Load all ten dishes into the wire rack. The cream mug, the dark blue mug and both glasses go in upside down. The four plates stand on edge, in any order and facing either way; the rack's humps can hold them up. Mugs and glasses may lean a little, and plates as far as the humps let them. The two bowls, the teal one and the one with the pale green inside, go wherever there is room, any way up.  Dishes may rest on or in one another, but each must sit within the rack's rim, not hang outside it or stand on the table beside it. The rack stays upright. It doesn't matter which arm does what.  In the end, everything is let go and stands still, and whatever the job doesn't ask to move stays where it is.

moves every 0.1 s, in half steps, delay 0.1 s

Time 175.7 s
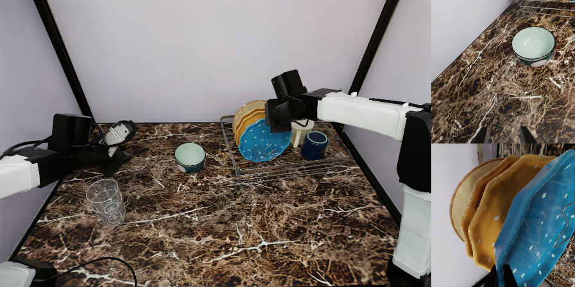C540 R544619420484568571512573433015 L436620380536558573570535438032

hold
hold
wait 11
R504496492497500499500 L491522480483498506500
R509492482495502498500 L482542460468498511500
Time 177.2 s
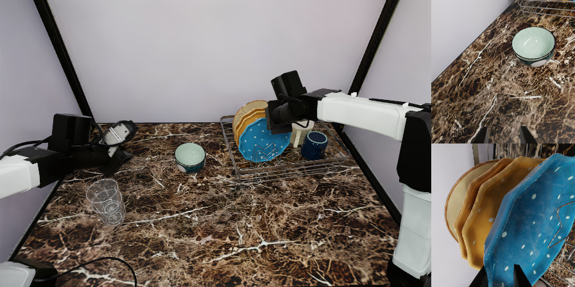C540 R544620419484569571512572432024 L436620380536558573570535438032

R511476471495502498500 L471534436455494516500
R513458459495502498500 L463512424450492520500
R511436454497500499500 L459488415448492520500
R510416456503500503500 L454484404446490521500
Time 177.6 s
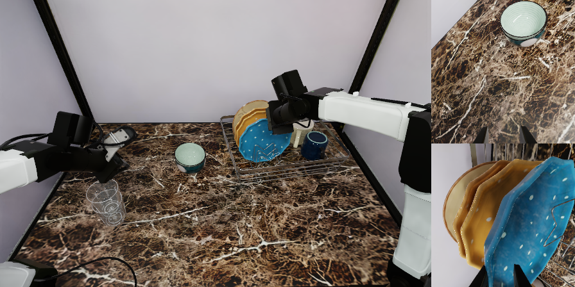C540 R546619417486571569513570430024 L434624374531572562569528433032

R503422471508500506500 L450492393442490522500
R494434483510500509500 L452502392442490522500
R488448491510500509500 L459508408452490519500
R485458495507498508500 L463508420457492517500
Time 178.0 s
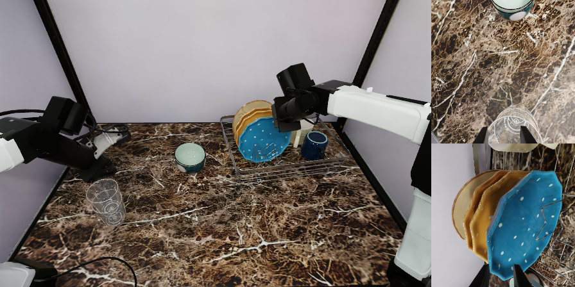C540 R548614413488572568514569429024 L429619364524584548568520430032

R484458497510498509500 L467506431461492516500
R485456499510498509500 L469500441465492514500
R485460499510498509500 L473498448469494513500
R490464501509498507500 L477498453474494511500
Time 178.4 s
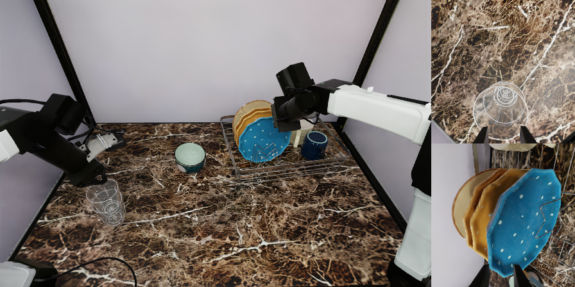C540 R548613413487572568514569429024 L426619355517593533569513429032

R494474502506500506500 L480500460478494510500
R495488504 L480498467480494509500
R495498504 L481496471480494509500
R495504504 L479494471480494509500
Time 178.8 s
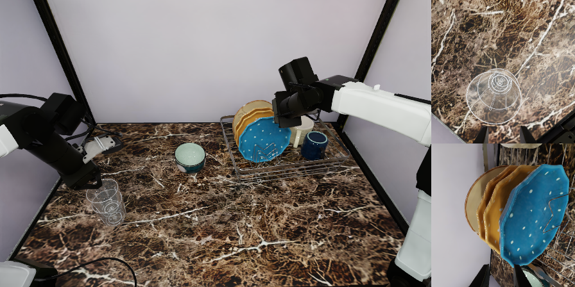C540 R547608412486569571512572432024 L424619351514596526569509429032

R497506503 L479492471482494509500
R497506503 L481494475486494507500
R496506501 L485496480487494507500
R498508501 L486498484489494504500
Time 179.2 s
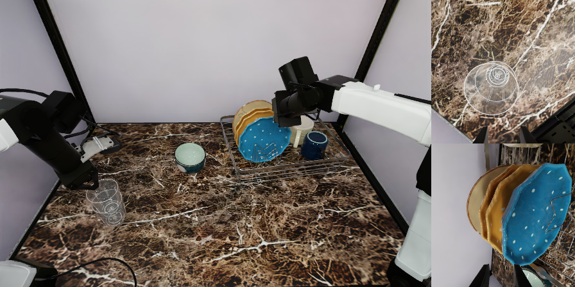C540 R547608413485569571511573432024 L423618349512597521570507429032

R498508501 L487500488491494503500
R498508501 L487498488492496503500
R498508501 L490498489494496502500
R498508501 L492498490494498502500
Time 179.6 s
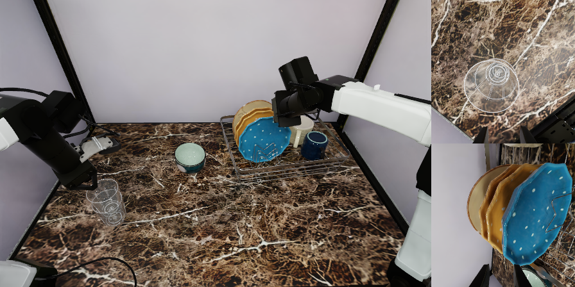C540 R547608413485569571511573432024 L422617349511597520571506429032

R498508501 L495500493
R500508500 L497500497
R500506500
R500506500
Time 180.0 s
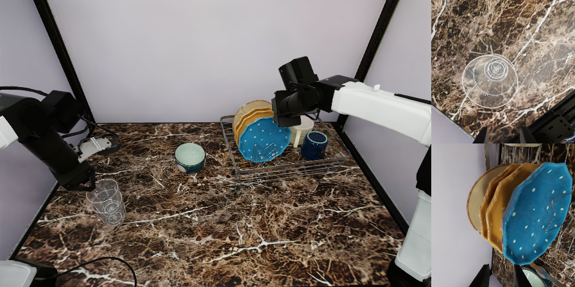C540 R547608413485569571511573432024 L421617347510598518571505430032

R500506500
R500506500
R500506500
R500506500
R500506500
hold
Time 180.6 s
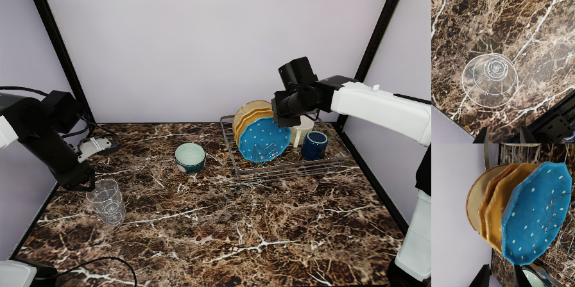C540 R546608413485569571511572432024 L421617347510598517571505430032

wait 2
L512510511506512500500
L522520522510524499500
L533540520508534499500
L539562516503542501500
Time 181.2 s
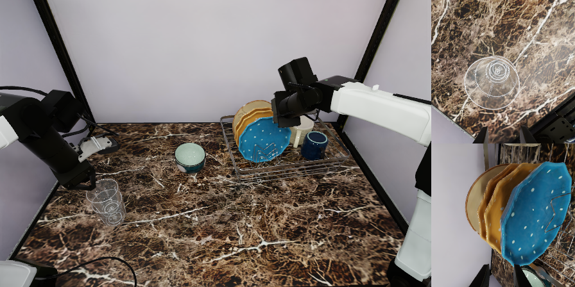C540 R546609413485569571511572432024 L422617349511597520569507428032

L541572507498540501500
L537570504497536499500
L530560502501526497500
L528552501501520496500
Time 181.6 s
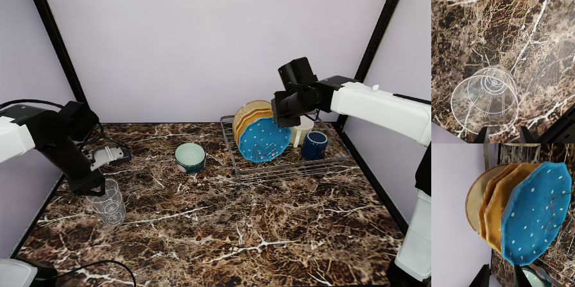C540 R546609413485569571511572432024 L425625350511598517559507419032

L523548500501514496500
L519544500501512496500
L518542496499510496500
L516538492499510496500
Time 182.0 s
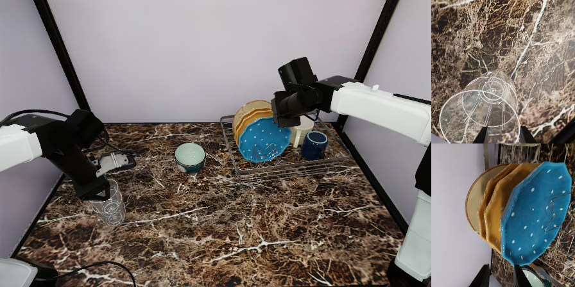C540 R546609413485569571511572432024 L426631351512598517555508417032

L513534489497508497500
L511540483495508498500
L508546480491508499500
L507550478489508500500
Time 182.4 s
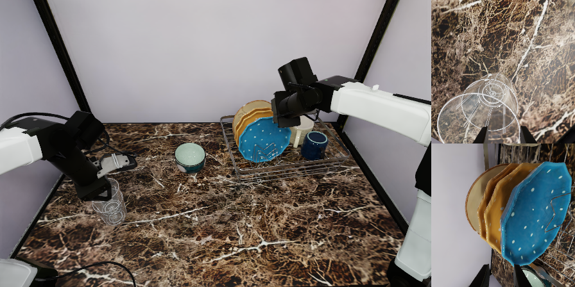C540 R546609413485569571511572432024 L427632352513597519555509417032

L509540482491508499494
L509524490497508497494
L512516492499508496500
L511518488497508497500
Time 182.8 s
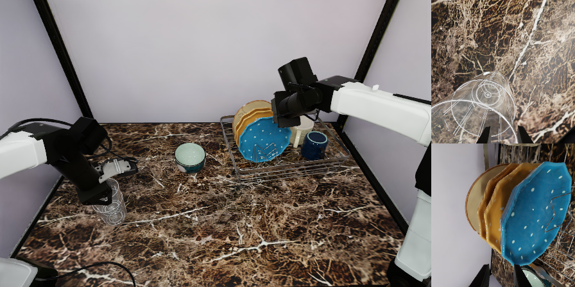C540 R546609413485569571511572432024 L427636351512598516554507416026

L510518486497508497500
L510518486495508498500
L509514488497506497493
L509506495499506496493
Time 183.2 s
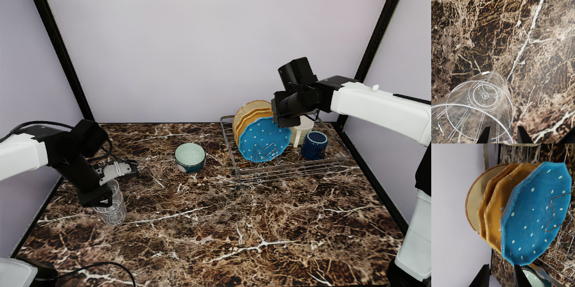C540 R546609413485569571511572432024 L427638350512598515553506415025

L506502498
hold
hold
hold
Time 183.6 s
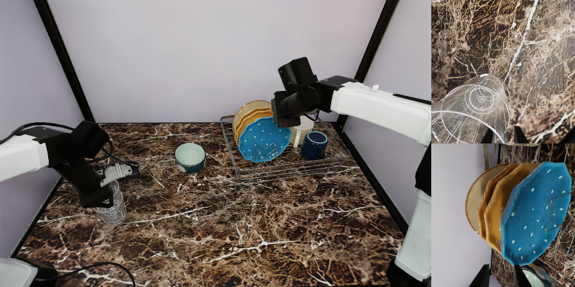C540 R546609413485569571511572432024 L428638349514598514551505414020

L499500498501498502480
L499500498501498502480
L499500498501498502490
L496500501
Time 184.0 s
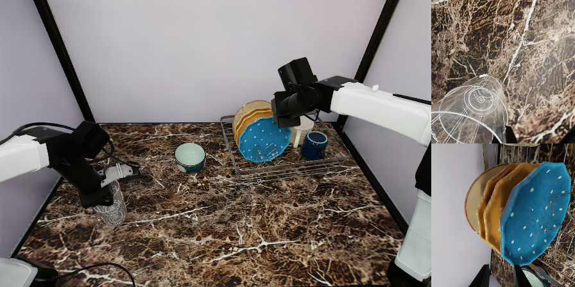C540 R546609413485569571511572432024 L428638349514598514551505414005

L496500499
L496500499
L496500501
L496500501
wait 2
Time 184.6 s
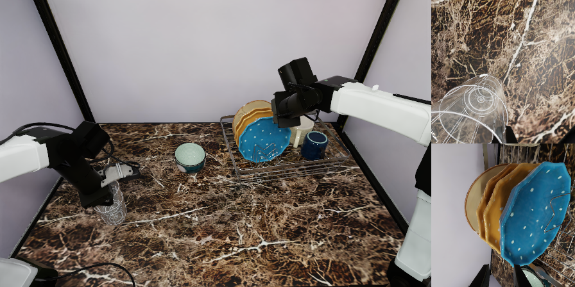C540 R546609413485569571511572432024 L428638349514598514551505414005

hold
hold
hold
hold
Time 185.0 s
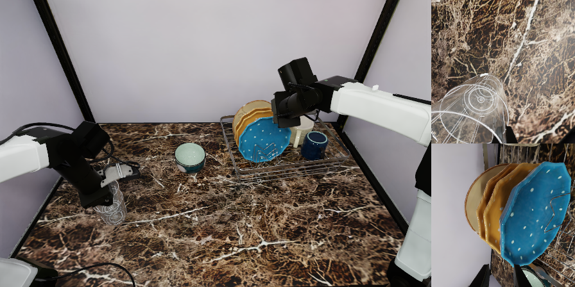C540 R546609413485569571511572432024 L428638349513598515552506414005

hold
L498484494494500502496
L496470489491500503496
L497442491491500503496
L501418497494500500496
L511404507499500496496
L516404509499498492496
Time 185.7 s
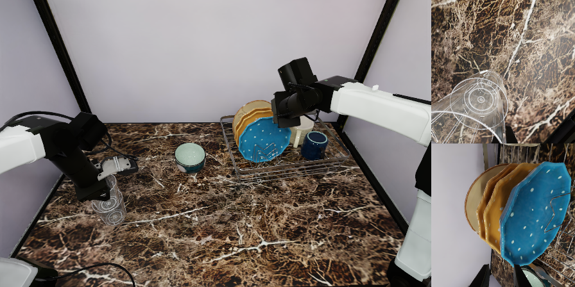C540 R546609413485569571511572432024 L428630349513598514552505415005

L513434502497498492496
L533448510502500482496
L551454518507500472496
L557454524510500469496
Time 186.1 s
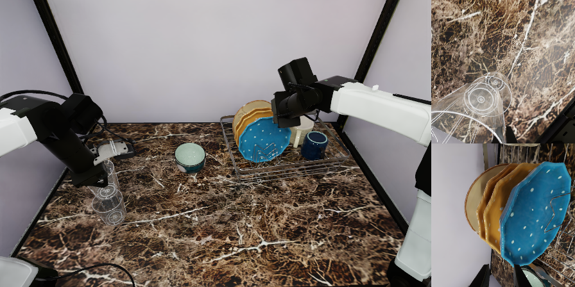C540 R546609413485569571511572432024 L429621351515598516553506415005

L576450535515500459496
L589452543521500450496
L605450546524502443496
L611446546527504438496
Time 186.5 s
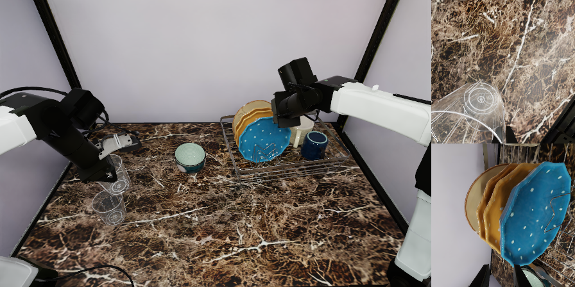C540 R546609413485569571511572432024 L435618353526595519554502416005

R479486501509490507540 L614446541526504436496
R458472502517478517540 L613444539526506434496
R449462482525468523540 L613438539526506434496
R446444462530458525529 L613430537527508431496
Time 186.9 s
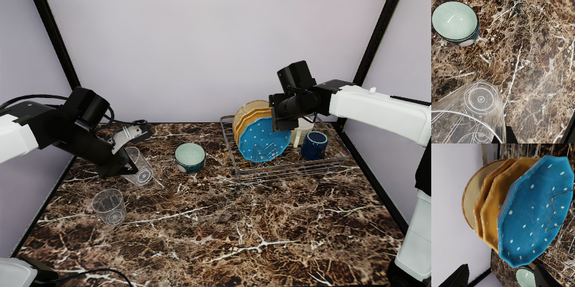C540 R544611413481568571512573433066 L450614358549582529554497416005

R450424441538454529523 L612420535529508431496
R448402438545452531509 L609412534529510431496
R448402436547452532500 L607404533531512430496
R445412434545452531500 L604398531532512429496
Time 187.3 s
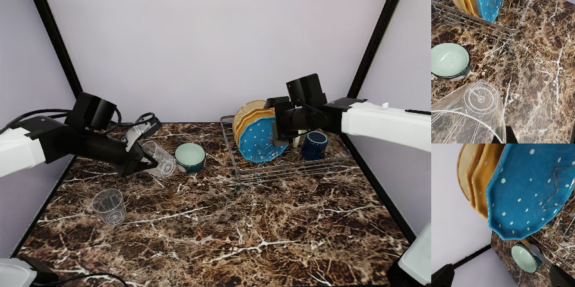C540 R539610404462558572515581443092 L463611361568565534552490415005

R445424434544450529500 L599398529532512429496
R445426433542450530500 L597396528532512429496
R446424430545450531500 L591396530532510429496
R446418426545450531500 L586398529533510431496
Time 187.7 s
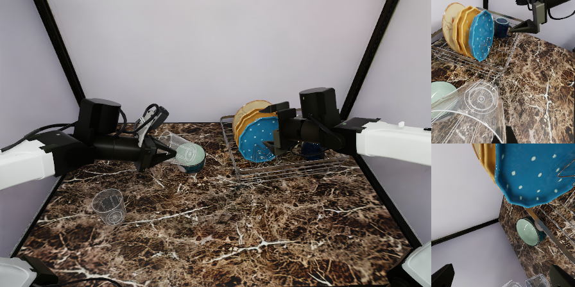C540 R533607394441543569515589457092 L476604365583542538547484413005

R449414420545450533500 L579400525535508431496
R453412421545452533500 L571398522535508431496
R466420440539462527500 L550406514531506443496
R472424444538466523500 L537410508530508447496
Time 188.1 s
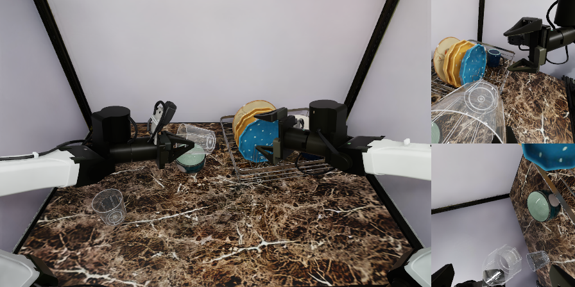C540 R527604384424526560511595472092 L487600368590518539542479412005

R477428447534470520500 L528416501530508451496
R479436446532470518500 L526426495527508455496
R483440451529474517500 L522440490523508462496
R485448458526478514500 L516450486519510470496
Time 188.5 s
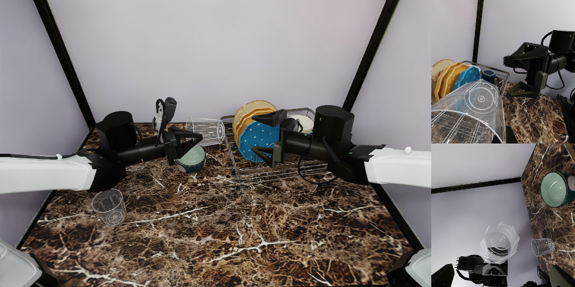C540 R524600378416515552507598482092 L492596370593500538537478410005

R485456463521482512500 L511454483519508474496
R486460465520484510500 L509464482515508478496
R487462469518484509500 L512474479513510483496
R490466472518486509500 L510478481511510483496
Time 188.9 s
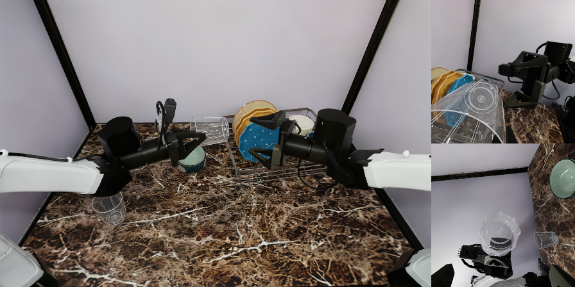C540 R521598374412510547504599487092 L494594368593492536533477409005

R490470472516486509500 L510478481512510485496
R491472474515488507500 L509478482512510485496
R493474479515490505500 L505476485512508487496
R495472487512492504500 L504472488513506489496
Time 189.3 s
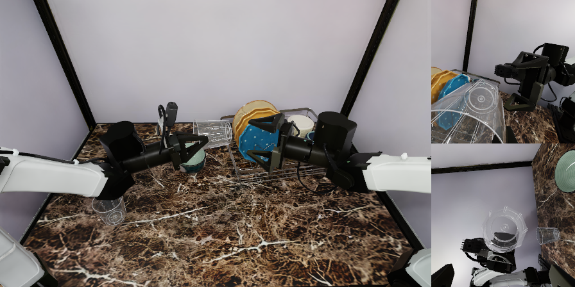C540 R520598371410507543503599489092 L495595367594490533530475408005

R498474488512494504500 L501472491513504489496
R499476490510494505500 L501472491514504491496
R499476490510494505500 L501474491514504491496
R499478492510496503500 L502478493512504492496
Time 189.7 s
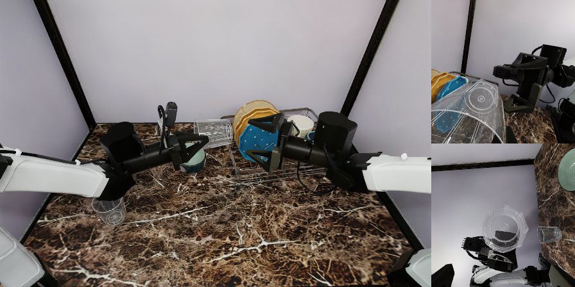C540 R520597371410506542502600491092 L495594367594488532529476407005

R500482494507496502500 L501482496509502495496
R502486495 L501488496505502496496
R501488497 L499492498
R502492499 L500494500
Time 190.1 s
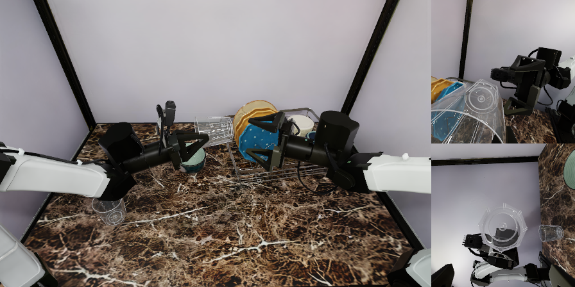C540 R520596370409504540502600494092 L496593366594484531527478406005

R501498502
R501498504
R501498504
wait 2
R486502509499500498500
R474504517501500496500
R455506529502498493500
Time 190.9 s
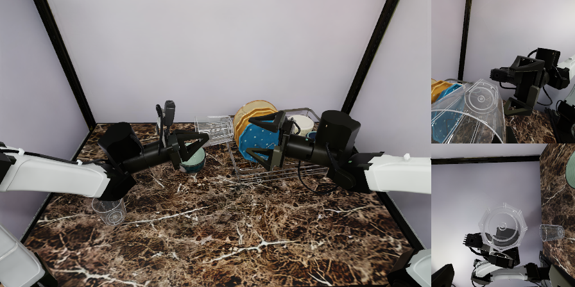C540 R519595369408503540501600495092 L496592366594483530526479406005

R439508536499498492500
R449516531497498492500
R455520529497500491500
R461520527497502492500
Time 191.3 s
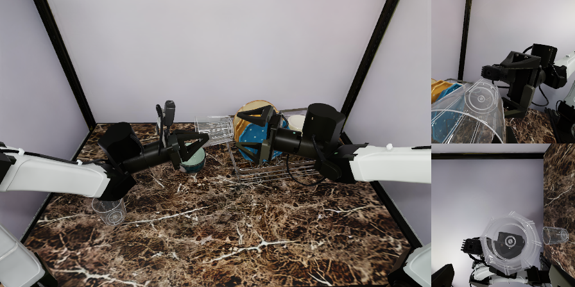C540 R512593373407503538502600497092 L496592366594483530526479406005

R464516525497502492500
R464518523495502493500
R469520521495502493500 L500496500
R470518523496502495500 L500496500
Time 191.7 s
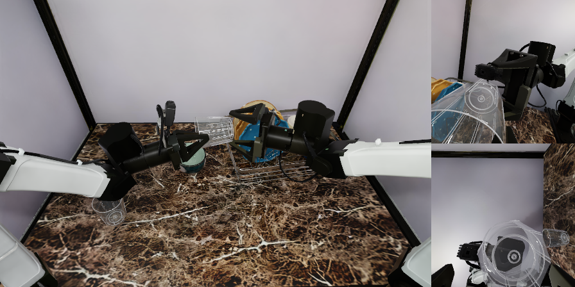C540 R508593375407504537504600498092 L496593366594484530526478406005

R477518519494502496500 L500496500
R478518516494504496500 L500496500
R477516514496502495500 L500496500
R473516514496502495500 L500494500
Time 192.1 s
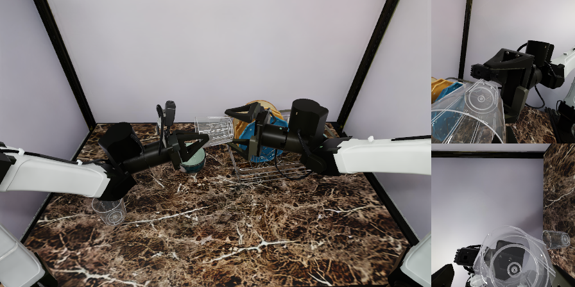C540 R506594377407504537504600498092 L496593366594484530527478406005

R472518516496502495500
R476520515494502496500
R481520513494502496500
R487520511494504496500
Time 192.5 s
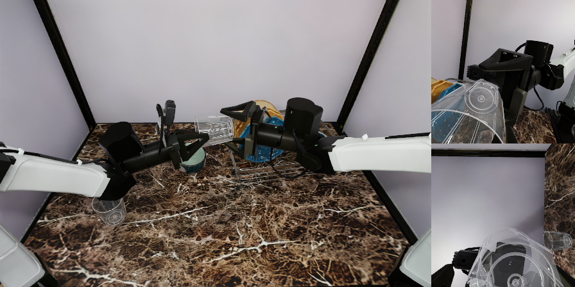C540 R503593377407504536504600498092 L496592366594484530526478406005

R489518510494504496500
R489516510494504496500
R489516510494502496500
R491516510496502495494
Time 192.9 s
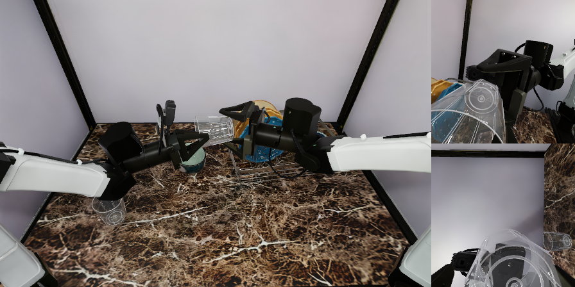C540 R502594378407505537504600498092 L496592366594484530526478406005

R496516506497502497494
R499510503497500499495
hold
hold
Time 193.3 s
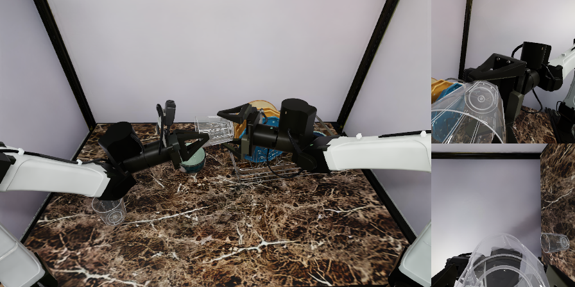C540 R501596379408507537506600496086 L496592366594484530527478406005

hold
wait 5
R500500500500500500460
R500498500500500500460
R499500498500500500460
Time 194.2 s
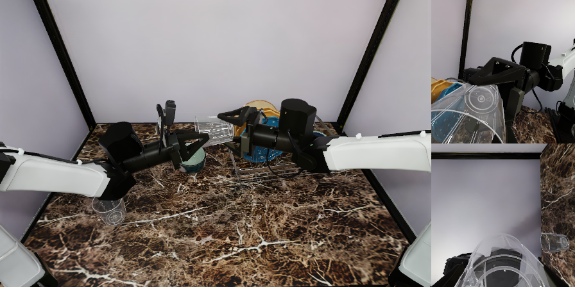C540 R501596379408507537506600496072 L496592366594484530526478406005

R500500500500500500460
R500500500500500500460
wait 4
L500500500502500499528
L499500498502500499528
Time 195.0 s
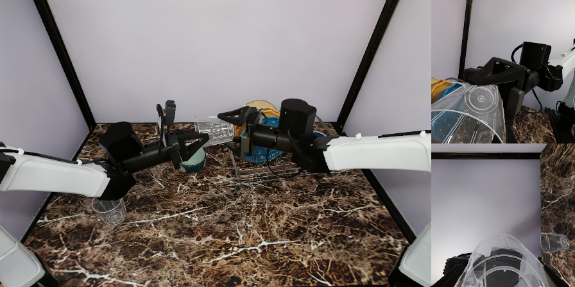C540 R501596379408507537506600496072 L496592366594484530526478406005

L499500498500500500523
L500504500
R502494499 L500508500
R502494499 L501510502
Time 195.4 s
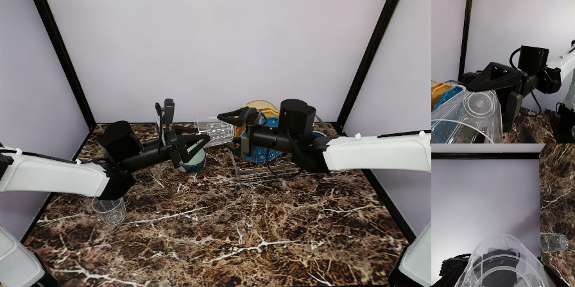C540 R501597379408508537506600495072 L496591366594482530526479406031

R508494497 L492510494499502503500
R512494498501498502490 L483510487499506503500
R525514510502502489490 L459512480499506503500
R535534522506508475490 L438518475497506503500
R552548533510512461490 L420522484494498502500
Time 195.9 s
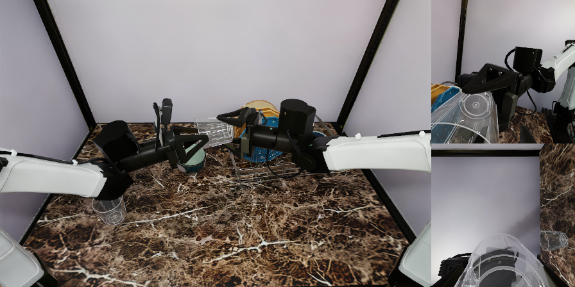C540 R501597378407509536508600496072 L493590364595483527524480405031

R563552540512514449490 L417514487498496501500
R571536532515510446490 L444512490
R574512523518506447490 L470524494494498502500
R582494516519502447490 L490532497491500503500
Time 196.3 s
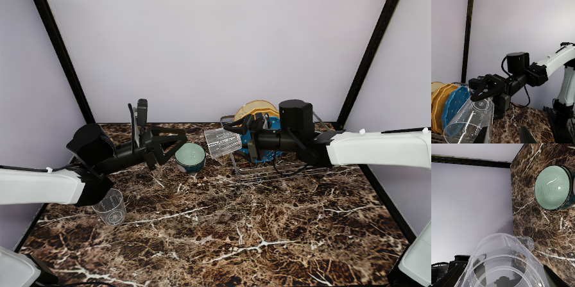C540 R508608383412527539527596494072 L483588362594480529526482405031

R591490513519500447490 L497538499489500504500
R601492516519500445490 L498534501489500504500
R607500515518502443490 L496532501491500503500
R583500507514500455490 L499530503491500505500
